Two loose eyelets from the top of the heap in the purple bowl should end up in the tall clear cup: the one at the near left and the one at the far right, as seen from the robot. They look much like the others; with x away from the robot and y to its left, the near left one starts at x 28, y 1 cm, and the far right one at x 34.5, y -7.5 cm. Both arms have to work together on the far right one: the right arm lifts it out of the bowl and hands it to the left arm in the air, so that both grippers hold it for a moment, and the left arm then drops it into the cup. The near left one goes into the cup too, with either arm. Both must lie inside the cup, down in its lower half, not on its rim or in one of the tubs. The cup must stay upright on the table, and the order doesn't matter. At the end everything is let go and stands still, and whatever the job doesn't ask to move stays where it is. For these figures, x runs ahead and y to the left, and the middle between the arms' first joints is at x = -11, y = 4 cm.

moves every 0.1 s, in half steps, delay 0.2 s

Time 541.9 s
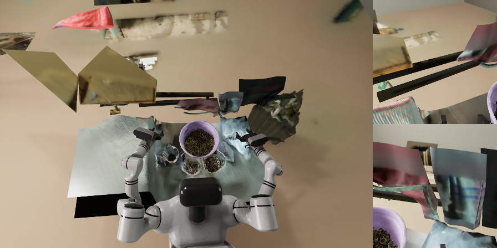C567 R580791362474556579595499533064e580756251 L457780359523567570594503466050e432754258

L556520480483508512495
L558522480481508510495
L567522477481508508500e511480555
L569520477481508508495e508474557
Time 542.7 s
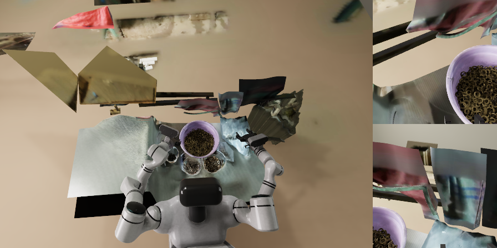C567 R580791362474556579595499533064e580756251 L483790349519587546590503457040e438746278

L562518480483510508500
L560528482483508508500
L562538482483506506500
L560536486485506505500e535464536
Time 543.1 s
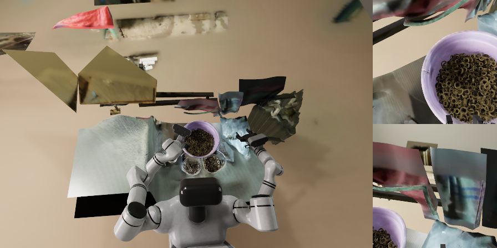C567 R580791362474556579595499533064e580756251 L495796344515594532588502453036e445740287

L549546497490504503500e523468530
L531550513496504504500
L523548508
L522528500
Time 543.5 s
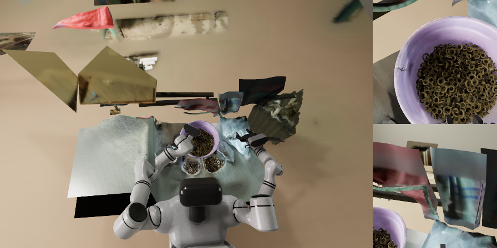C567 R580791362474556579595499533064e580756251 L504807343513596524587501451036e452736291

L514524503498502500500e503482514
L509526509e500478518
L503522514
L503518508
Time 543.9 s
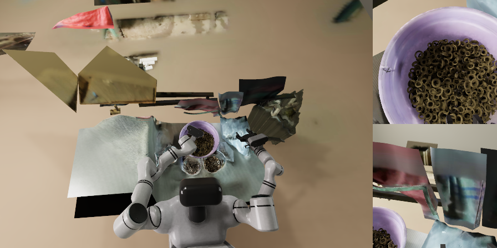C567 R580791362474556579595499533064e580756251 L507813344513597522587499450036e455734292

L506516503
L508514503e503486510
L508514503e503482512
L503508510
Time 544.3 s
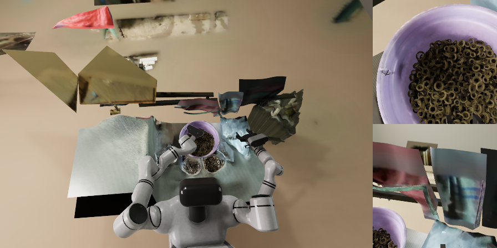C567 R580791362474556579595499533064e580756251 L508818344513597522587500450036e456733294

L501510508
L504508504
L506502499
L506500499e499492506
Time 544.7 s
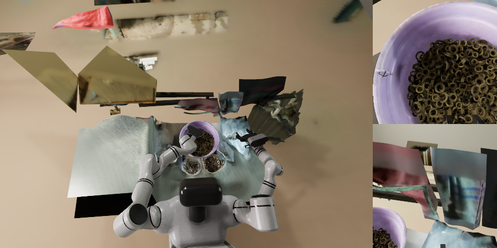C567 R580791362474556579595499533064e580756251 L508820346513597522587500450036e457731295

Le499492506
L500496504
L498498504
hold
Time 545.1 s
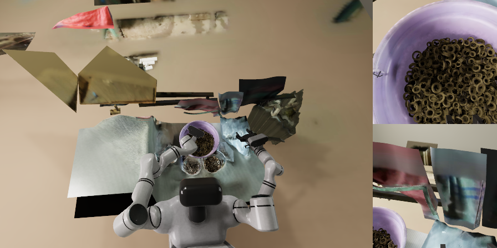C567 R580791362474556579595499533064e580756251 L508820346513597522587500450036e457730295

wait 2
L497520506
L495542508
L502538502
Re528492485 L510524499
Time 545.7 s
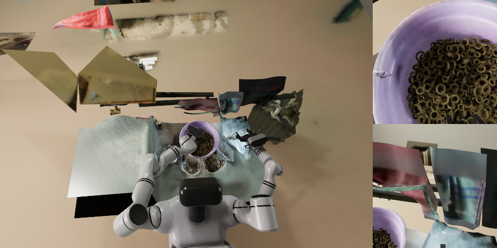C567 R580791362474556579595499533064e581755250 L506825347512597522587500450036e459731294

Re534490483 L510512501
R510500497 L508508499
R506500499 L508504499500500500465e507488507
L506504499500500500465e505486509
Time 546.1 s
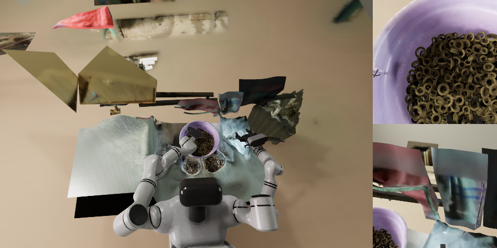C567 R580791362474556579595499533064e584754249 L508828348513597523587500450030e462731294

Re523492490 L502502500500500500477
Re527490489 L500500504500500500486
R482504498490500495500 L500500502500500500486
R456508498480502494500 L500500500500500500486
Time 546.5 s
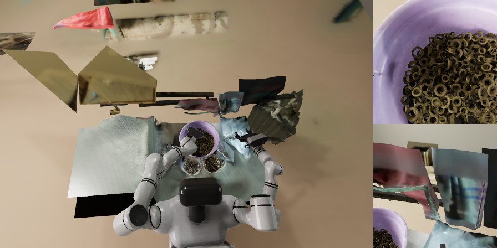C567 R580791362473556579594499533064e585754249 L508828347513597522587500450015e462729295

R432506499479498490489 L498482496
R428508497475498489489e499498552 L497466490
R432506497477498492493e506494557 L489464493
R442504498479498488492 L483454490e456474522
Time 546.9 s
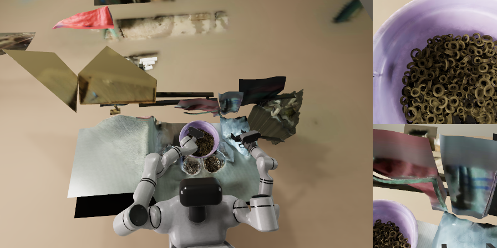C567 R566794361477571567595501531055e584754257 L509823346514597522586499450015e458728297

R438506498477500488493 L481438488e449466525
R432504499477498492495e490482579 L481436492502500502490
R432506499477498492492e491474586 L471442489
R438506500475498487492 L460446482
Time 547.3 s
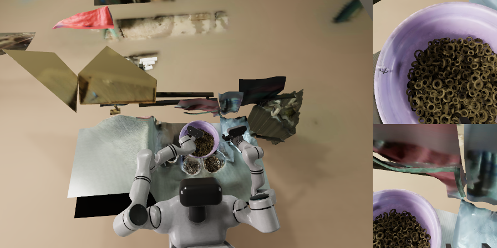C567 R554795359481582555595501531048e582752270 L506813344513597522587500450000e450724299

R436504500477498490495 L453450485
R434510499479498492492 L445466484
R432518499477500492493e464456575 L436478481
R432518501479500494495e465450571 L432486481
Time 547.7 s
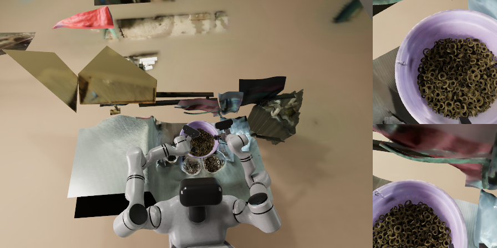C567 R540799358488592537595500530037e575745287 L497803339513596523586500449000e438721300

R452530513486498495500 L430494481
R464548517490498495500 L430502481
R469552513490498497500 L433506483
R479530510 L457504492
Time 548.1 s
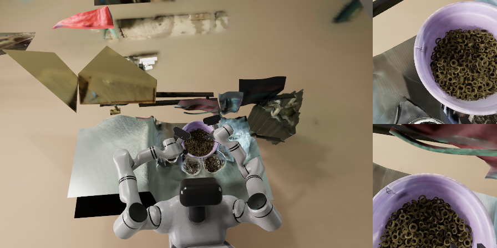C567 R531807360492596526595500530034e568739296 L484801335513597523586500450000e426720297

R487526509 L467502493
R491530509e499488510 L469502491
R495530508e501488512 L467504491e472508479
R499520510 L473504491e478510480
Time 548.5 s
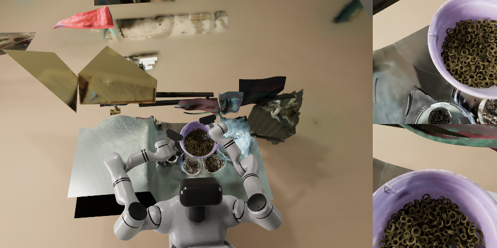C567 R529813362492597525595500530034e564737298 L477802334513597523586501450000e420720294

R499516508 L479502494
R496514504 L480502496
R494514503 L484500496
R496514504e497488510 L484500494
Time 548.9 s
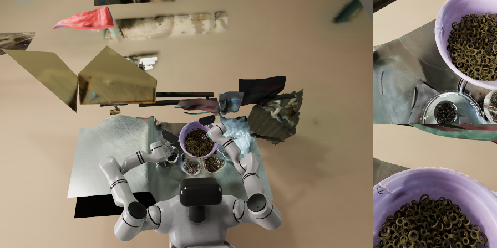C567 R529817364492596525595500530034e564736299 L473802332512597523587501450000e416721291

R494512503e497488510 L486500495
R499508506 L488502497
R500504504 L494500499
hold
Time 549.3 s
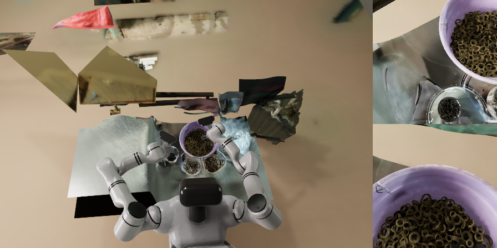C567 R528819364492596525595500530034e564735300 L470802332512597523587501450000e413720289

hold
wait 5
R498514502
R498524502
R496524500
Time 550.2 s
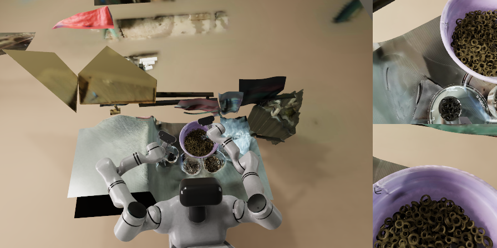C567 R528821365492596525595500530034e563735300 L470802332513597523587500450000e413720289

R496520502
R496512502
R496510502
R498512504
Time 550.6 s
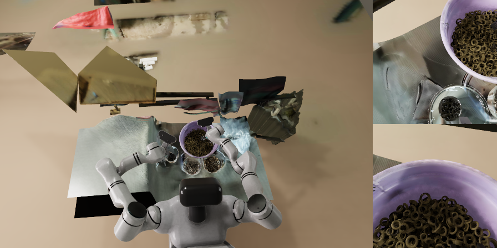C567 R528825365492596525595500530034e561735300 L470802332513597523587500450000e413720289

R498514502e491486509
R498506502e497488510
R501502506
R503506506
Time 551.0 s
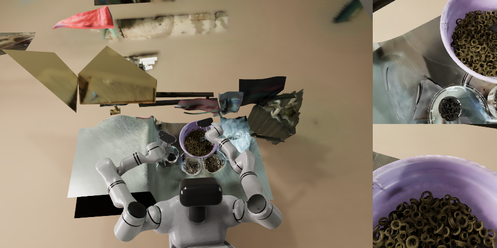C567 R527827365492597525595500531034e560734301 L470802332513597523587500450000e413720289

R500504502
hold
hold
hold
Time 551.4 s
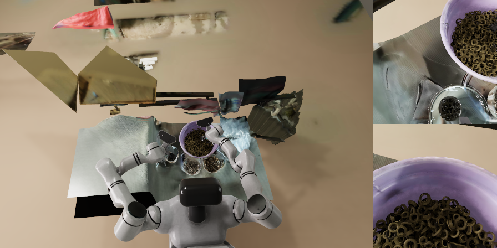C567 R527828366492596525595500531034e559733301 L470802332513597523587500450000e413720289

R498502500498502500490
R500504500498502500490
R500504500500500500469
R500504498500500500474
R500502498500500500486
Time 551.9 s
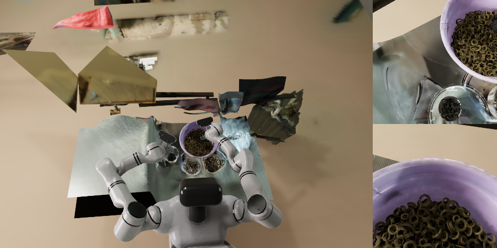C567 R527828366492596525595500530015e558732302 L470802332513597523587500450000e413720289

R502502498500500500486
R502502498500500500486
hold
R505474492
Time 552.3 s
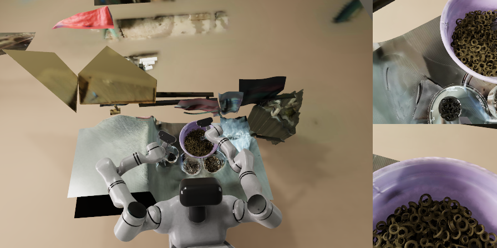C567 R527828366492596525595500530015e560733301 L470802332513597523587500450000e413720289

R506448484
R510434485493506507490
R510434481489512513490e549484511
R507450489491510511490
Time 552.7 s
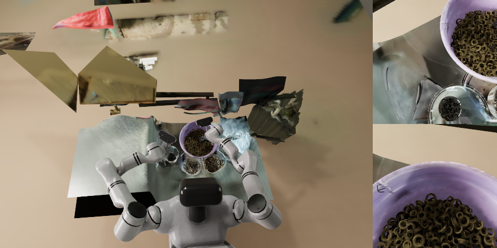C567 R526818362488597522596506527015e565733301 L470802332513597523587500450000e413720289

R501470490488510515490
R491478489484516522490
R489480489481518526490
R489480487481518526490
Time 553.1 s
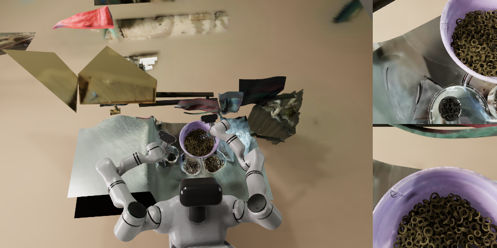C567 R524812360478596515596519519015e570731303 L470802332513597523587500450000e413720289

R489480487481520524490
R491482487480520524490
R489480487479518526490 L514492503497494494514
R487478489481518526490 L529482507495486487506
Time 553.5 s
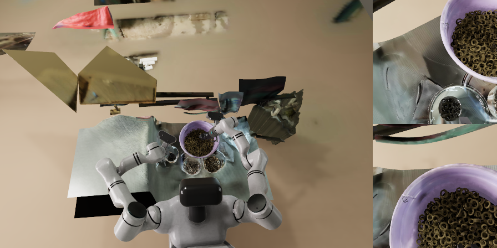C567 R521808356459591504591541499015e572730303 L470802332513597522587499451001e413720289

R487478489481518526490 L547472515494480481505
R489480487479518526490 L559466516490478477500
R489478489479520526490 L563464516490476475500
R487478489481518526490 L563464514490474477500
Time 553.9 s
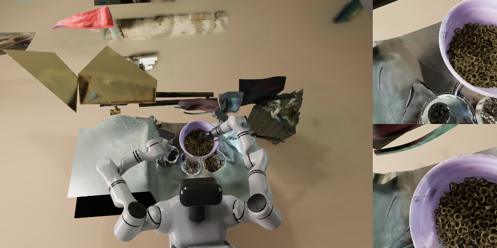C567 R517803353442581498580557481015e573729303 L479796335524595520593484466005e416721291

R487480487481518526490 L563464514488474477506
R487480487481520526490 L565464517490476477506
R495488493488510515490 L537480508495488485505
R497490492489508513490 L536482506495490487505
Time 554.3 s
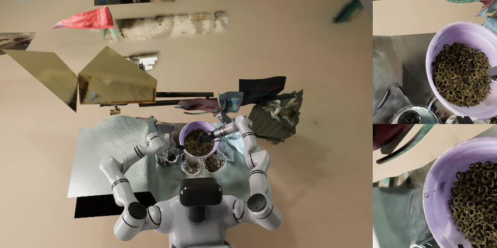C567 R514799351428569497566566464015e575730303 L491789338535592519593468484010e419721293

R490482495488512517490 L537480510493484485500
R493486493488512515490 L541478510493486485500
R499496494493506507490 L524488504497492492500
R496494496495504508490 L522488504499494494500e512512499
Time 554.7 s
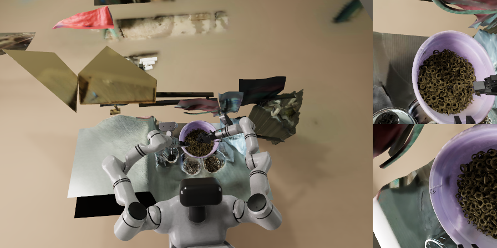C567 R512797350421562497556569455015e575730302 L497785340542589519591459495014e421722293

R496492496493506509490 L522488504497492492500e514512499
R496494496493506509490 L520492500495492491500
R498496496495504508490 L516494502497494494500
R498494496495504506490 L516494502498494496500
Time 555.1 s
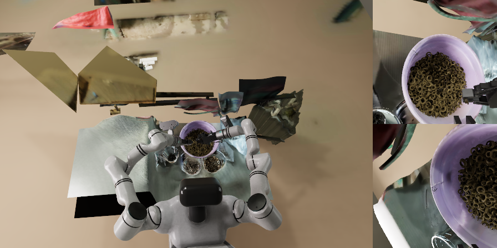C567 R511796349418557498551570450015e576731302 L500783341545587520589454500014e423723294

R498494498495504506490 L516494502496494496500
R498494498497504506490 L516492504498496496500
R498494498497504506490 L516492504499496494500
R498496498 L512494501
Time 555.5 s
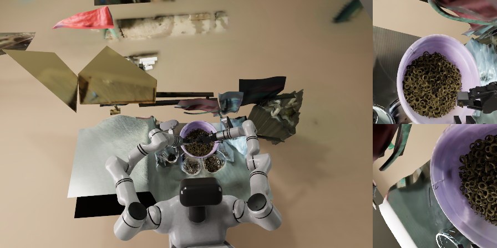C567 R511795348416554498546571446015e576732301 L503782342547586520587451505014e424724294

L506498499
hold
hold
hold
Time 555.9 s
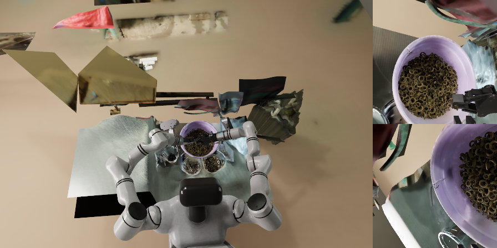C567 R510794348415552499545571446015e576733300 L504781342548585521586450506014e425725294

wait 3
L510520505
L517538510
L516528506
L514522503
L513524507
L514524505
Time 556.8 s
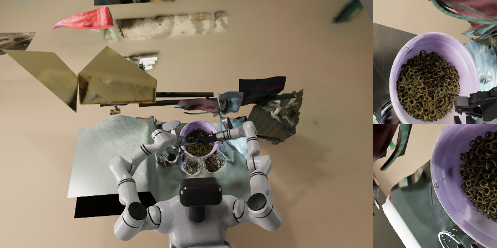C567 R510794348415552499545571446015e577733300 L507788344548585521586450506014e428727293

L512518505
L508510503
L508508503
L508510505
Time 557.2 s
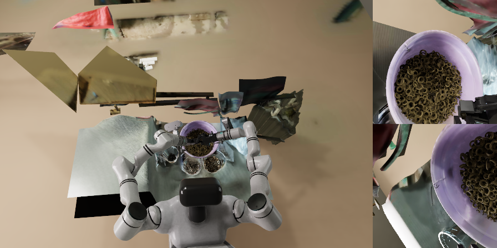C567 R510794348415552499545571446015e577733300 L509791344548585520586450506014e430728293

L510512503
L506508503
L506508503
R496496500 L506510503
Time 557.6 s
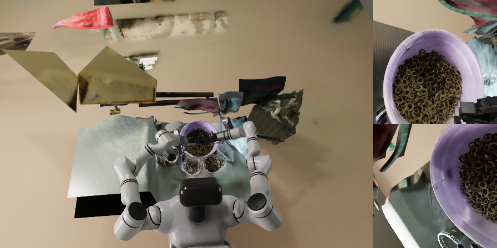C567 R511795348415553499545571446015e577733300 L510793345548585521586449506014e431729293

R494494497 L504508500
R492492499
R494492499 L498504502500500502487
R504506500 L498500502500500502486
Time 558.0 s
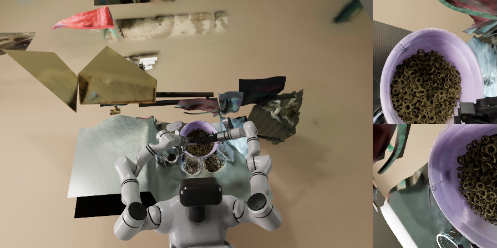C567 R510794348414552499544572446015e577733300 L511794345549585521586449506014e432729293

R504506500 L496502502502500502493
R506506501 L494502501502500502494
R506508501 L494504499500500502494
R504508500 L494504499500500502494
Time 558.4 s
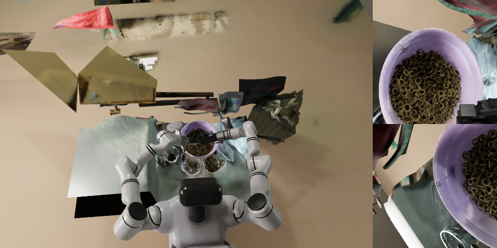C567 R510793348414551499544572446015e576733300 L512794345549585521586449506007e432729294

R504508500 L494504501
R506508501 L494502501
R506508501 L494502501
R504508500 L494502501
R506508501 L494502501
R506508501 L494502501
R506508501 L496502502
R506508501 L496502502
R506508501 L496502502
R504508500 L496502502
R504508500 L496502502
R506506501 L496502500
R506506501
R506508501
R506508501
R506506501
R506506501498500496514
R506508501498500496514
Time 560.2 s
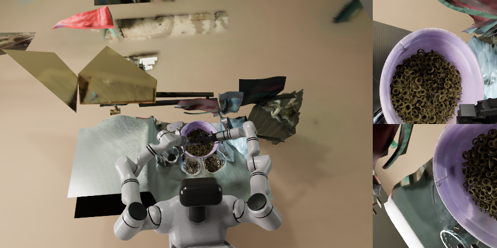C567 R509793348414551499544572446015e576733300 L511794345548585521586450506007e432729294

R506506503500500498511
R504506500 L510496499
R502502502 L508496501
L506498501
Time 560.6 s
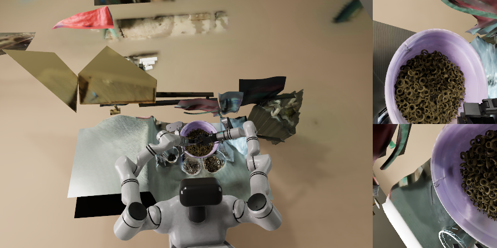C567 R510794348415552498544571445027e576732301 L510794345547586521587451506004e432729294

L506496499
R502504502 L506496499
R502504502 L508496499
R520490502 L485502492499500506497
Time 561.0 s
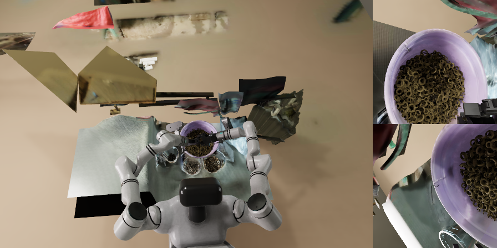C567 R510794348415552498544571445027e577732301 L510794345547586521587451506004e431729294

R538480502 L463506486499500514497
R544482500505496490500 L443508482498502520497
R540486498508492483500 L436510480500502524497
R530492497508492485500 L449508485500500520497
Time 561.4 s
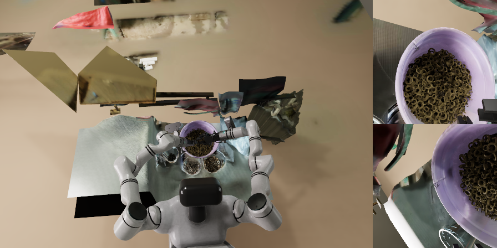C567 R515791348416554498546570446027e579732300 L503796342540590519591459506004e430728294

R515506495508490481500 L449508483500500518497
R499516494511486475500 L442508480500500522497
R492512495510488479500 L449508483498500520497
R492512495510488479500 L451506485498502518497
